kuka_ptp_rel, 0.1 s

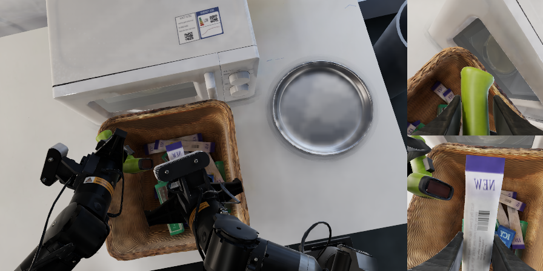R joints 60 78 -72 -18 58 60, 212 -16 274, 47 32 -82, 19 -95 -26, 28. L joints -43 80 -66 37 55 -114, 309 116 256, 67 -3 -74, 57 -62 54, 31. Camera 158 -104 889, 22 6 -97, -16 -98 -10

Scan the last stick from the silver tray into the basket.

R: PTP_REL {A1 0.02, A2 -0.16, A3 0.46, A4 -0.03, A5 -0.26, A6 0.01}
R: GRIP(26.1)
L: GRIP(0.0)
